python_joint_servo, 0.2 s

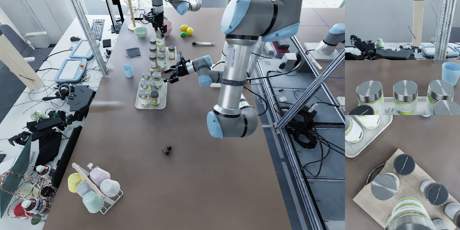R joints 48 -45 104 -115 121 5, 518 -166 259, 0 0 -100, 73 -69 0, 65. L joints -12 -105 -111 -111 -33 -77, 465 208 178, 91 1 -42, 2 -100 0, 86. Camera 363 1110 1018, 3 -57 -82, -100 -4 -1
right.servo_j([0.829, -0.787, 1.812, -2.007, 2.108, 0.095])
right.gripper.move(0.065)
left.servo_j([-0.210, -1.837, -1.931, -1.933, -0.580, -1.349])
left.gripper.move(0.086)

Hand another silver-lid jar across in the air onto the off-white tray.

right.servo_j([0.827, -0.763, 1.804, -2.023, 2.107, 0.069])
right.gripper.move(0.025)
left.gripper.move(0.087)
